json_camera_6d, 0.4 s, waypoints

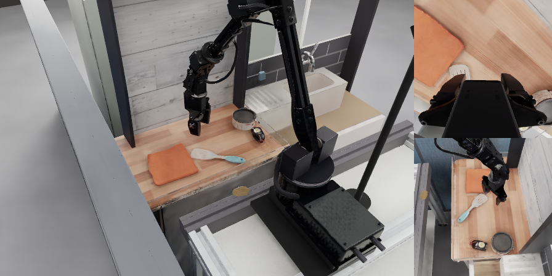R -16 -33 863, 1 76 65, 39 -60 70, 47. Camera 601, 0 -76 -65
{"arm": {"position": [-0.016, -0.033, 0.863], "rotation": [-0.921, -0.245, 0.304, 0.390, -0.601, 0.697], "gripper": 0.047}}

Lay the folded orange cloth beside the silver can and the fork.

{"arm": {"position": [-0.105, 0.033, 0.809], "rotation": [-0.648, -0.492, 0.581, 0.761, -0.423, 0.492], "gripper": 0.046}}
